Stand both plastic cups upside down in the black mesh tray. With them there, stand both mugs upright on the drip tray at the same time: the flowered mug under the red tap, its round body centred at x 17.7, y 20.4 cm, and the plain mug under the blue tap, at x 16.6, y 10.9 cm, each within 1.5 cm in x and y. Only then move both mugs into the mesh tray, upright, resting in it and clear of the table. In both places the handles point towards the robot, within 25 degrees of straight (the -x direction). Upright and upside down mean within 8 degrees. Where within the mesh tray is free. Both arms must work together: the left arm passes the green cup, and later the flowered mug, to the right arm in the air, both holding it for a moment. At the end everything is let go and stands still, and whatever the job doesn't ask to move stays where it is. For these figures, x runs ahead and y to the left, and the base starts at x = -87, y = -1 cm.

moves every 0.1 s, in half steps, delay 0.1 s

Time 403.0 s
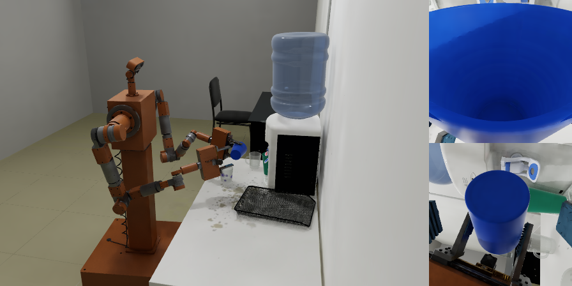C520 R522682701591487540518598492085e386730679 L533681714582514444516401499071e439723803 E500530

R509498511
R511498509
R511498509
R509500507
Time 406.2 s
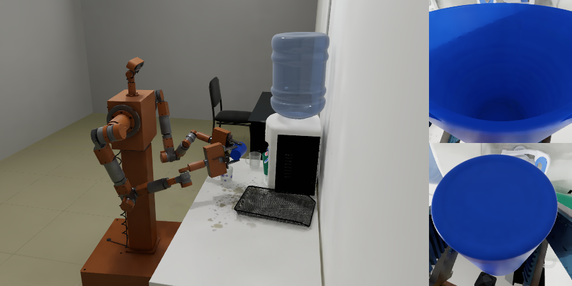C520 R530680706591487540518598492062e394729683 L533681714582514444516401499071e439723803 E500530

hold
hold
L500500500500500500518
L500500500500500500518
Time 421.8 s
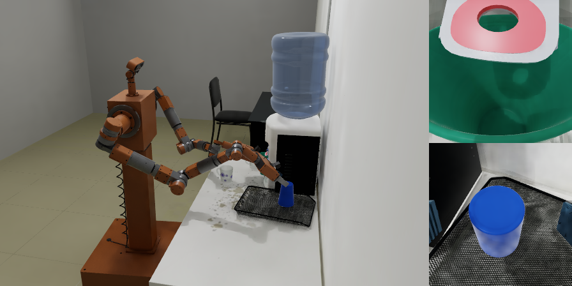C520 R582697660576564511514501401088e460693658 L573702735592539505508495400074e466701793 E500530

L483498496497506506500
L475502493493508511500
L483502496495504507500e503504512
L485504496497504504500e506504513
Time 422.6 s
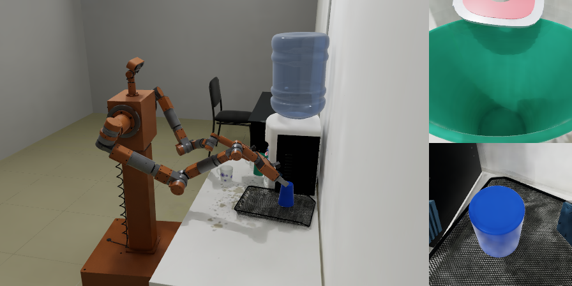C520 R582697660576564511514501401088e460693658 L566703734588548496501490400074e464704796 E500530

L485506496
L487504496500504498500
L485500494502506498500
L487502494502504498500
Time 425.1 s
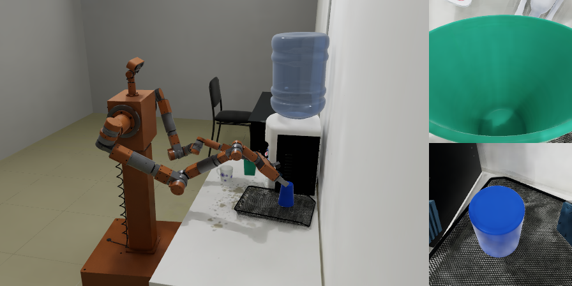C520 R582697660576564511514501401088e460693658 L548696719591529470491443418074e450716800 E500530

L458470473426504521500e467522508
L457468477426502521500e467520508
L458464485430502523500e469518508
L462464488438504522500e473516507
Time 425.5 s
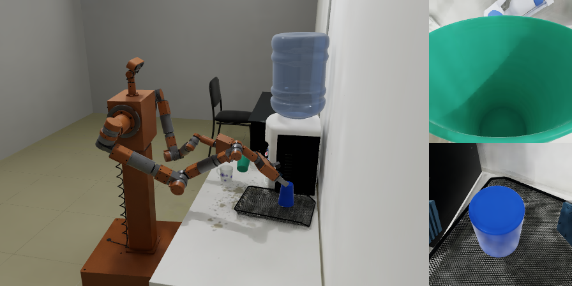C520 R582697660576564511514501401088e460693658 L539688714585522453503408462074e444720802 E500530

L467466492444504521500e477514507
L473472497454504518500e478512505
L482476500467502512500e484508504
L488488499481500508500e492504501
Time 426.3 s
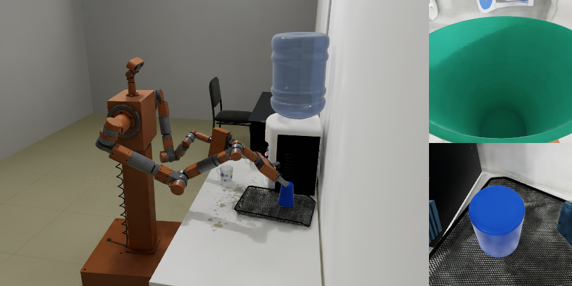C520 R582697660576564511514501401088e460694658 L533681713582514444516401499074e439723803 E500530

hold
R500500498502502500500e498504498
R497502494507506495500e489516493
R493502489515512488500e474534487
R486506484522516483500e459550481
R478506485530518480500e447560476
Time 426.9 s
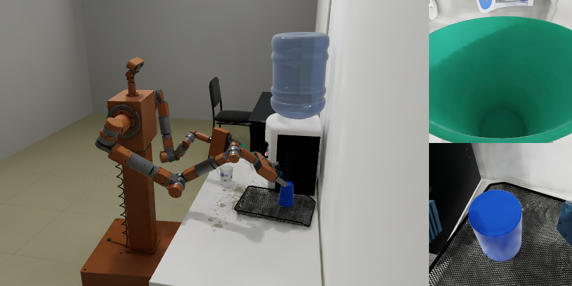C520 R581696659582556511506511401088e454700656 L533681713582514444516401499074e439723803 E500530

R467504490536520480500e434568472
R454500500541518477500e422572469
R439494511545514474500e407574467
R422492524549510476500e397570466
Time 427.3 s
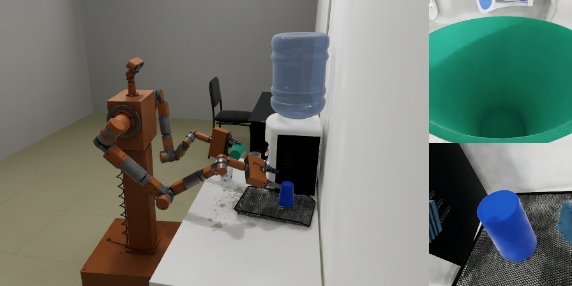C520 R572694659593534514498542409088e439714650 L533681713582514444516401499074e439723803 E500530

R406488540556502479500e389564465
R393484551558496481500e385556466
R384482556559494485500e381548466
R377480563559488491500e383536468
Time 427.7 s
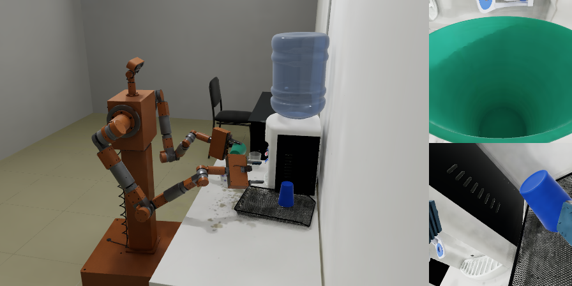C520 R550688670596509525509577437088e415726643 L533681713582514444516401499074e439723803 E500530

R377478565558484495500e390526471
R382476559554484497500e398518474
R393478551548484500500e411512479
R410482541538486501500e427506483
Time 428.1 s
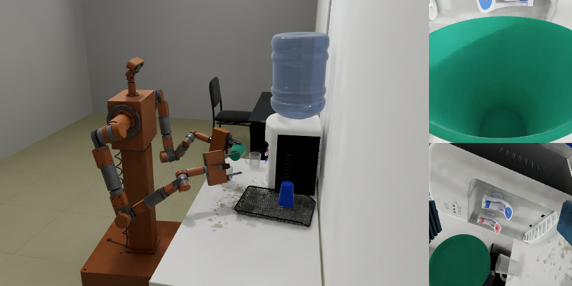C520 R525682683592492538518596476088e395731637 L533681713582514444516401499074e439723803 E500530

R433486530529490503500e446502486
R462492517516494502500e471500491
R487498506506498501500e490500497
hold
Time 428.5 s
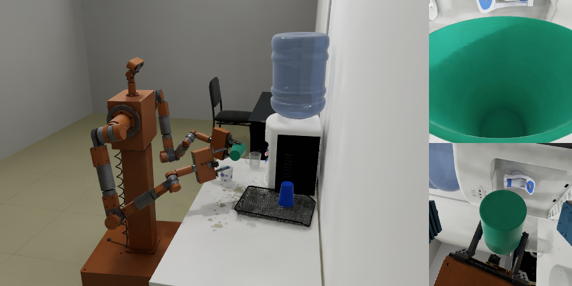C520 R515679687591488541518598491088e386732635 L533681713582514444516401499074e439723803 E500530

hold
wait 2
R505502509
R511502521
R513500525
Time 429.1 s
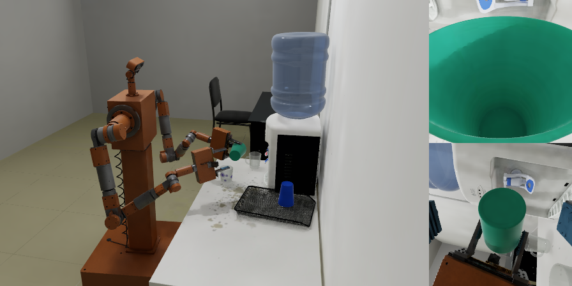C520 R516680689591488541517598491088e387732637 L533681713582514444516401499074e439723803 E500530

R513500525
R513502523498498500500
R513500523
R508498513
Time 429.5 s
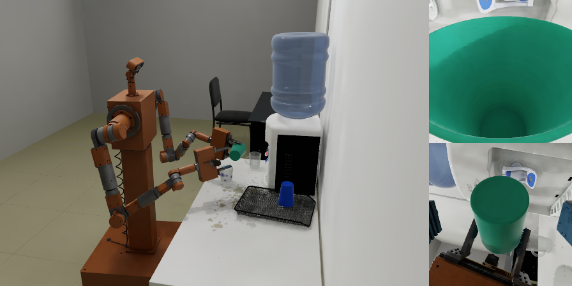C520 R519680694590488541517598491088e390733641 L533681713582514444516401499074e439723803 E500530

R507500511500500500495
R510502515500500500495
R508500513
R507498509
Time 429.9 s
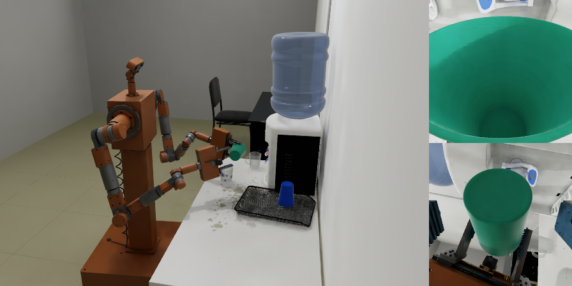C520 R521680696590488541517598491084e392733644 L533681713582514444516401499074e439723803 E500530

R509498511
R511500511
R509500509
R507498507
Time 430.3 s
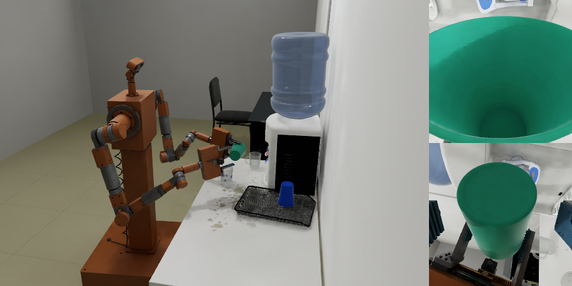C520 R523680698590488541517598491084e394733646 L533681713582514444516401499074e439723803 E500530

R509498507
R509498505
R506500503
R507500505
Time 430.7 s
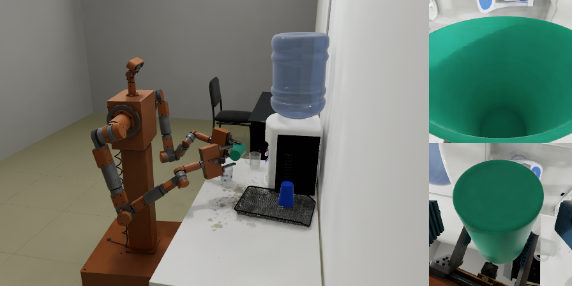C520 R524680699590488541517598491084e396733648 L533681713582514444516401499074e439723803 E500530

R509500505
R504498503
R504498502
R506500503
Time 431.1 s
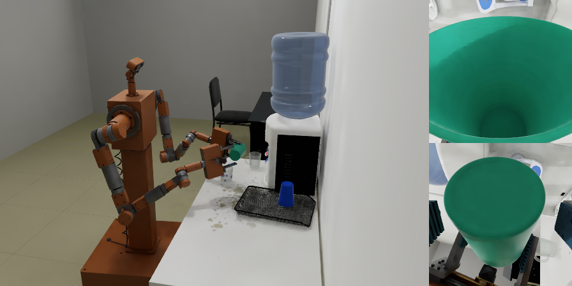C520 R526680700590488541517598491084e397733648 L533681713582514444516401499074e439723803 E500530

R508500503
R508498503
R507498505
R507498505
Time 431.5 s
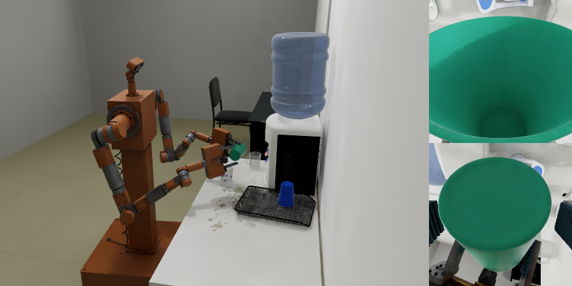C520 R527680701590488541517598491084e398732649 L533681713582514444516401499074e439723803 E500530

R506500503
R502500500500500500495
R500500500500500502495
R500500500500500500492
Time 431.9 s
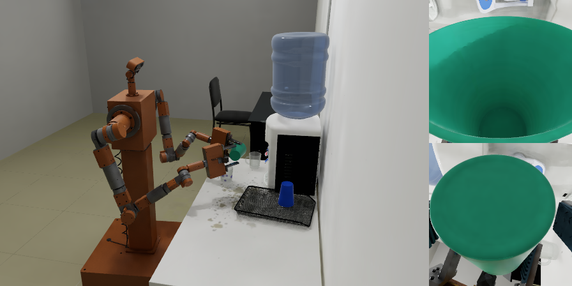C520 R528680702590489542516598490080e399732650 L533681713582514444516401499074e439723803 E500530

R500498502500500500492
R500500500500500500492
R500498500500500500492
R500502500500500500492
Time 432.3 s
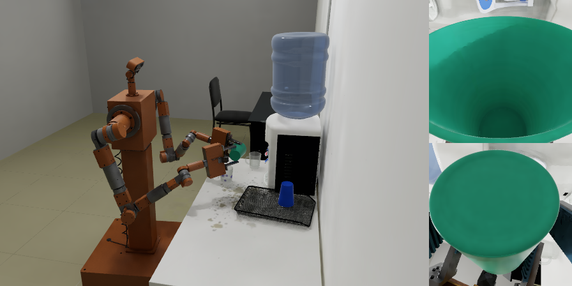C520 R528680702590490542516598490069e399732650 L533681713582514444516401499074e439723803 E500530

R500500500502500500492
R500502500500500500492
R500498498500500500492
R500500500500498500492
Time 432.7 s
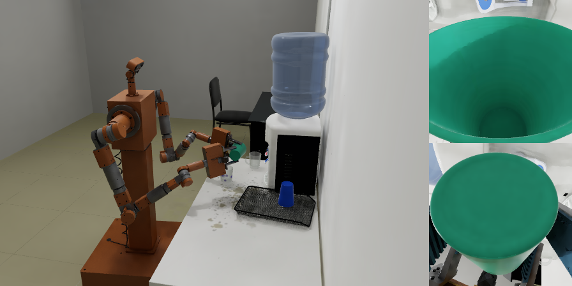C520 R528680702590489542516598491063e399732650 L533681713582514444516401499074e438723803 E500530

R500500500500500500495
R500502500500500500495
R500498502500500500506
hold
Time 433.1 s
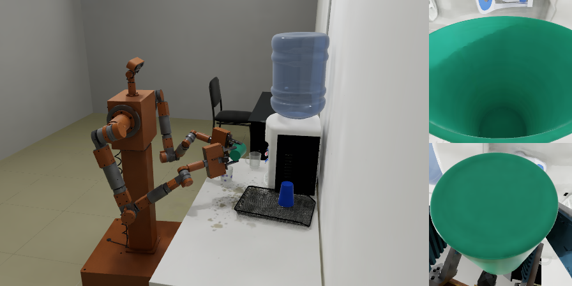C520 R528680702590489542516598491063e400732650 L533681714582514444517401500074e438723803 E500530

hold
hold
hold
L498500500500500500514
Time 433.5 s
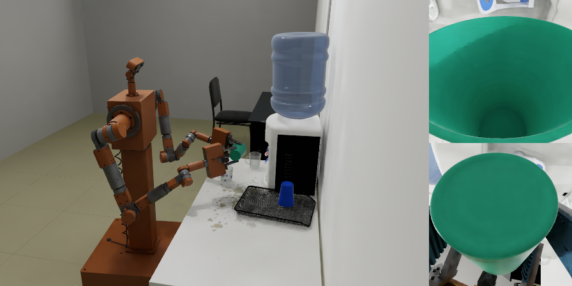C520 R528680702590489542516598490063e400732650 L533681714582514444517401500074e438723803 E500530

L498500500500500500514
L500500500500500500507
hold
hold
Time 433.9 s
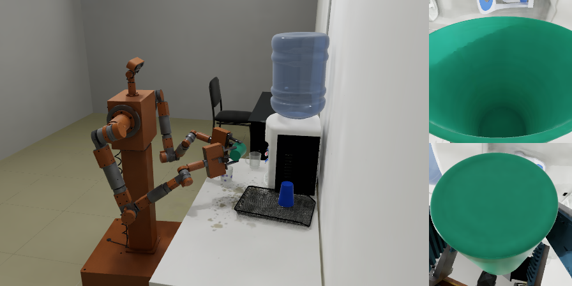C520 R528680702590489542516598491063e400732650 L533681714582514444517401500087e438723803 E500530

hold
R499494490 L495494509
R500488482 L490486517
R499486478 L488484518
R499486478 L490484517
R500488480 L492486515e487502492
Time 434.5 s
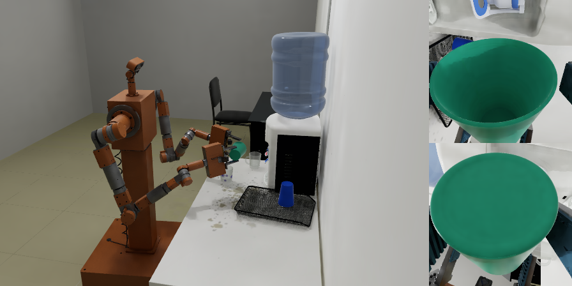C520 R528677698590489542516598490063e400732648 L531677718582513444516401500087e438723804 E500530

R500488480 L490486515e482502488
R502486480 L488486518
R501484478 L488484520
R499486478 L488482520
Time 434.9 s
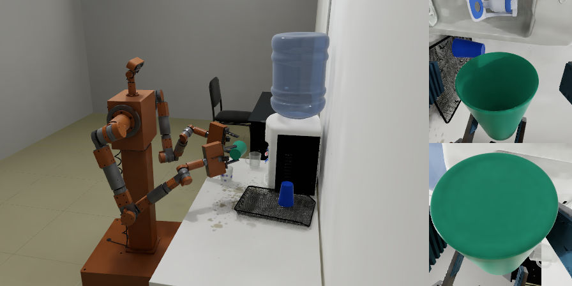C520 R528675694590489542516598490063e402731645 L529674722582513444516401500087e436724803 E500530

R500488482 L490486515e489500489
R501494490 L495492507e486500488
hold
hold
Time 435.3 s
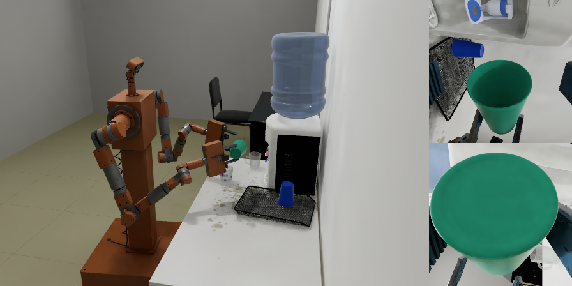C520 R528673691590489542516598490063e403731643 L527673723582513444516401500087e435724803 E500530

hold
R503500496e502500498
R514500486494504499500e510498499
R529502472483508496500e519496504
R543502458477512497500e529494509
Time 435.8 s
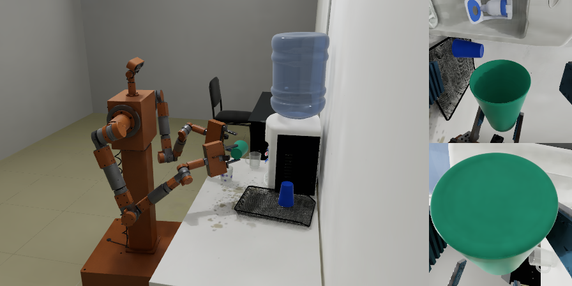C520 R531673688591490540517597484063e405730643 L527673723582513444516401500087e435724803 E500530

R554502445473516497500e538490512
R562500434467518496500e544488513
R569504423464520498500e550484516
R570504415462522501500e555480518
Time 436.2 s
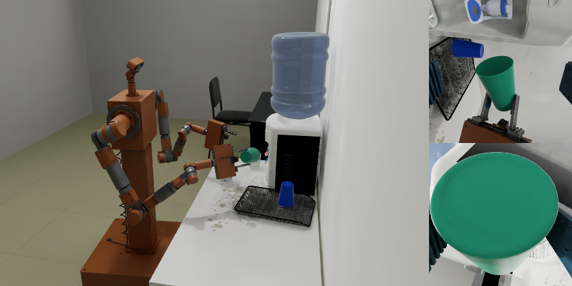C520 R544675674596498528515589458063e414728646 L527673723582513444516401500087e435724803 E500530

R571506409458520503500e561476519
R571510405457518507500e565472520
R567512403457518511500e565468520
R561516408459514513500e565464522
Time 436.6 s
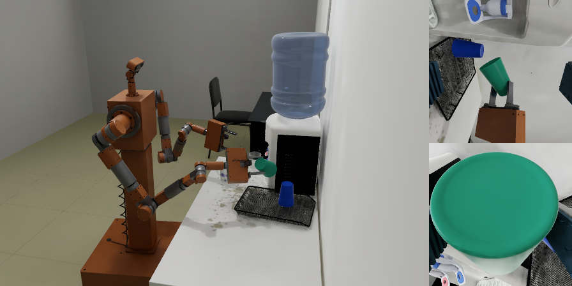C520 R560678652599511512501570428063e427722650 L527673723582513444516401500087e435724803 E500530

R556520417460510517500e565460522
R549524425460508521500e565456522
R543526436464502522500e563454523
R536530449467496524500e559452523
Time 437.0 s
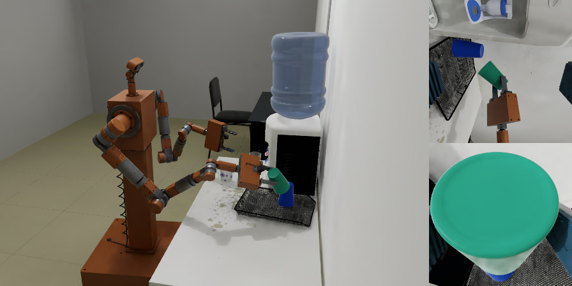C520 R570685635596529501488543411063e441713655 L527673723582513444516401500087e435724803 E500530

R532530464469492524500e555450522
R528530479473488523500e551450520
R521530491475484523500e547450520
R517526504479480523500e543452521
